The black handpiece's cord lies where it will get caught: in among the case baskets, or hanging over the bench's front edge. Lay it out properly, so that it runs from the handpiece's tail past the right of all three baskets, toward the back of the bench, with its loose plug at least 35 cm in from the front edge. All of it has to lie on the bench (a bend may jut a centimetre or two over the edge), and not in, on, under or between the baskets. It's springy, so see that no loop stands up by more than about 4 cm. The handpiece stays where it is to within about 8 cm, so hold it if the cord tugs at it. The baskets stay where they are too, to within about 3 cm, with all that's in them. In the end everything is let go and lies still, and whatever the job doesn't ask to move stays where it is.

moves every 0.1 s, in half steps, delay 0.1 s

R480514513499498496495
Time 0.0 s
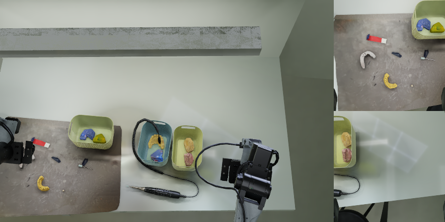C566 R554804343503586551600502491098 L380805358504587549600500492098

R459528528499496492495
R446534537501498490491
R450534535500502488493
R454532534502506488491
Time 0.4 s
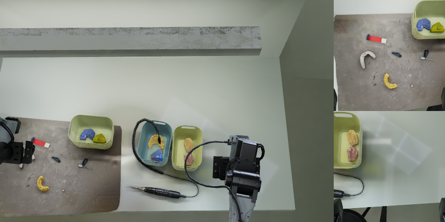C566 R544811348502587550600498499088 L380805358504587549600500492098

R456534536502508486494
R455538540500508486491
R457540542500508486493
R455540542500508488491
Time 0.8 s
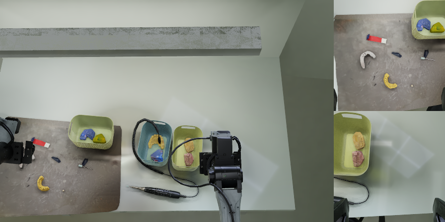C566 R534817354506587549600492502076 L380805358504587549600500492098

R455538540502508488494
R453536541502506488491
R453536543502506486493
R453536543502506486490
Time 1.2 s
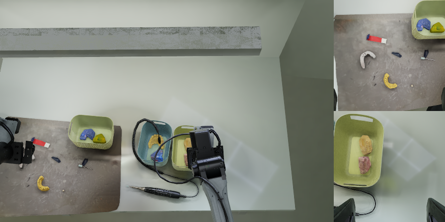C566 R526824359510587549599487504066 L380805358504587549600500492098

R453536544504506487493
R452530547507504489490
R450528547507504489493
R448524549507504489490
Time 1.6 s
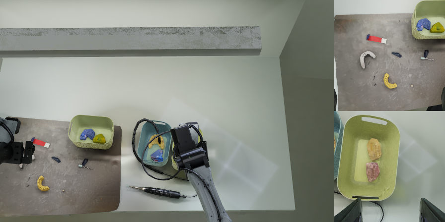C566 R517833365515587547598480506053 L380805358504587549600500492098

R445518554511504490493
R443512558513504492490
R441512556513504492493
R441512556513502492495
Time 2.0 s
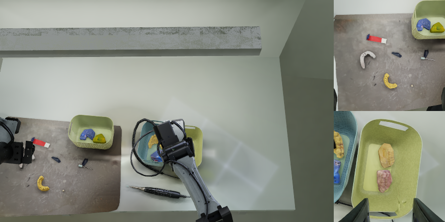C566 R506841372519587545596474509038 L380805358504587549600500492098

R439514556511502492500
R439514556511502492500
R439516556511502492500
R461506541511504494500
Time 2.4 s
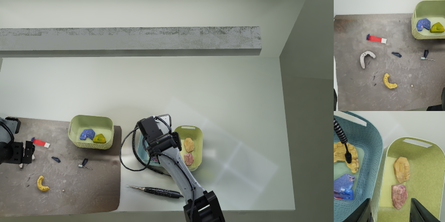C566 R497847378522586546595470511037 L380805358504587549600500492098

R465502537511504494500
R465498539512504496500
R459502540512504496500
R471502526508504497500
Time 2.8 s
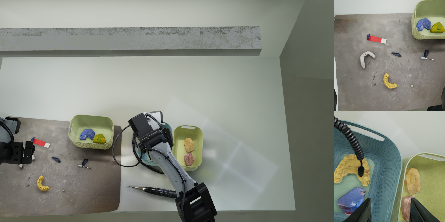C566 R491850383523585548594468511037 L380805358504587549600500492098

R477500521508504497494
R479494523508504497494
R477494525510502497500
R477498521508502497500
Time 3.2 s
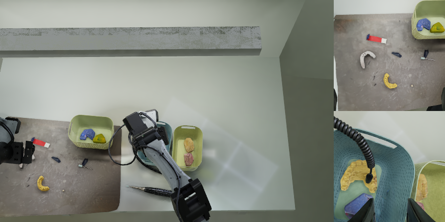C566 R488853386525584547593466511031 L380805358504587549600500492098

R478498519508502497500
R481494521508504499500
R480494519508504499500
R482494518508504499500
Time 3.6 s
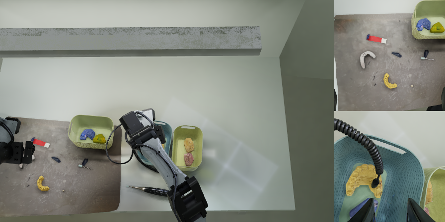C566 R486855387525584548593465512031 L380805358504587549600500492098

R486494514508502499500
R489490511508502499500
R491488511508504499500
R491488511508504499500
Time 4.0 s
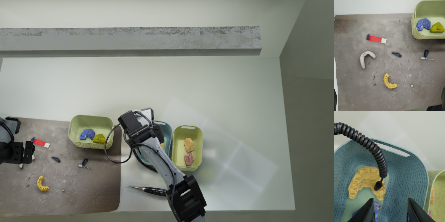C566 R485855388525584548593465512031 L380805358504587549600500492098

R491488511508504499500
R491490511508502499500
R495492509
R497494506
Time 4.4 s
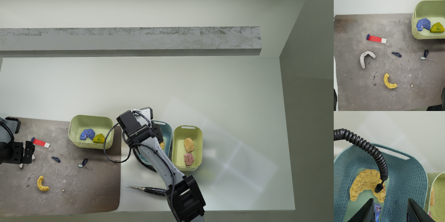C566 R484854389526583549593464511031 L380805358504587549600500492098

R499496506
R499498504
hold
hold
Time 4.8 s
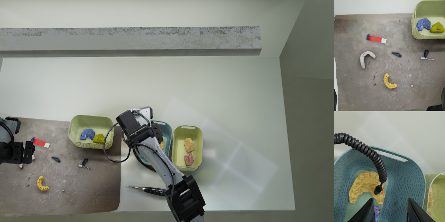C566 R484854389527582550593464510031 L380805358504587549600500492098

R499514510489502510500
R499528520480504519500
R503550526477504523495
R512564531477504523495
R515562522482504517500
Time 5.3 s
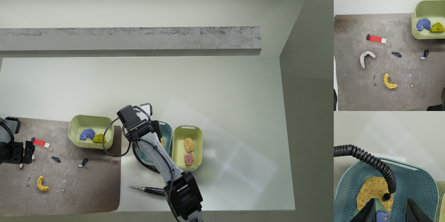C566 R483858393522587545595471510028 L380805358504587549600500492098

R510554517487500512500
R504538512493498507500
R505530507495496505500
R508524503494496503500
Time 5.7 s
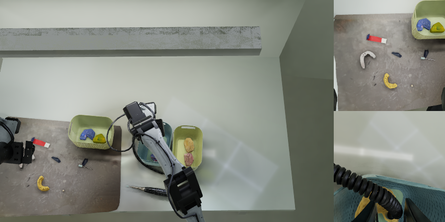C566 R484865397519589541596475509027 L380805358504587549600500492098

R512518498494498503500
R515518494492498501495
R515520492490498501495
R515520490490498499492
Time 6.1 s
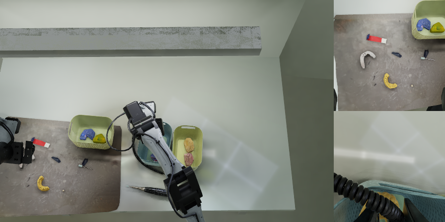C566 R483865398518589543597476509023 L380805358504587549600500492098

R515518490490498499492
R511518490492498499492
R507512491494498499493
R503508494496498501495
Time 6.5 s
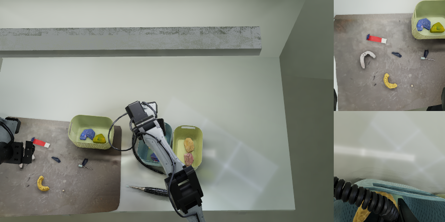C566 R485867397517590540597477510011 L380805358504587549600500492098

R502502498498498500495
R502498500500500500495
R502494502502500500495
R502494502502500500506
